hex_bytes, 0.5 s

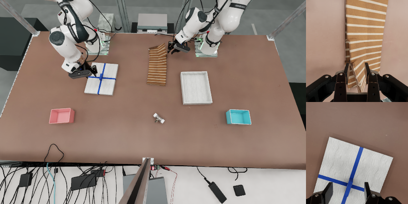R -442 831 471, 0 100 -1, -98 0 -22, 55. L 144 897 732, -43 90 1, -90 -43 1, 33. Camera 1034, 0 95 31, 100 0 0

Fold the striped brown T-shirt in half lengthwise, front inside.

8008008008008008005F676E7B187C6C67FEB35ED8
